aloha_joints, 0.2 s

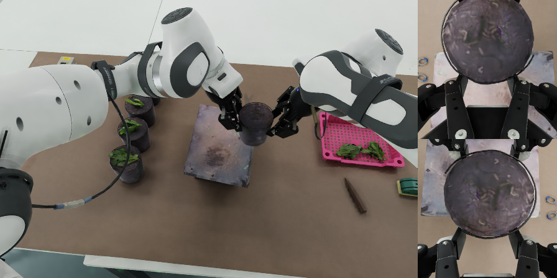R joints -13 -9 33 -126 40 126 -86, 482 -114 203, 4 48 -87, 100 -9 0, 56. L joints -30 9 -9 -106 -27 126 73, 492 -30 198, -6 -44 -90, -100 9 2, 56. Camera -10 5 864, 54 6 -84, 9 -100 -1
[-0.531, 0.153, -0.165, -1.854, -0.471, 2.193, 1.279, 0.63, -0.222, -0.161, 0.575, -2.205, 0.691, 2.204, -1.495, 0.64]

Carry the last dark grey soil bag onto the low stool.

[-0.498, 0.072, -0.159, -1.949, -0.573, 2.219, 1.377, 0.64, -0.179, -0.094, 0.647, -2.132, 0.655, 2.264, -1.373, 0.64]
